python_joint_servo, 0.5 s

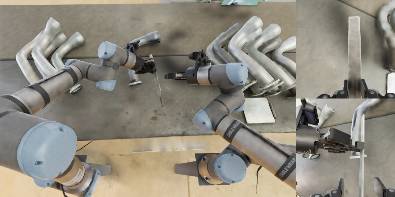R joints -52 -71 -135 -19 106 35, 408 -145 303, 37 64 -68, 29 -77 -57, 51. L joints -107 -104 -111 -30 54 -34, 501 -68 221, 17 -66 -73, 7 -73 68, 22. Camera 1 -22 970, 40 -2 -91, -2 -100 2
right.servo_j([-0.909, -1.240, -2.350, -0.333, 1.848, 0.606])
right.gripper.move(0.051)
left.servo_j([-1.860, -1.807, -1.933, -0.519, 0.942, -0.586])
left.gripper.move(0.022)

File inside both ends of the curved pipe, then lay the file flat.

right.servo_j([-0.846, -1.456, -2.355, -0.096, 1.817, 0.651])
right.gripper.move(0.050)
left.servo_j([-1.817, -1.746, -2.092, -0.189, 0.835, -0.888])
left.gripper.move(0.000)
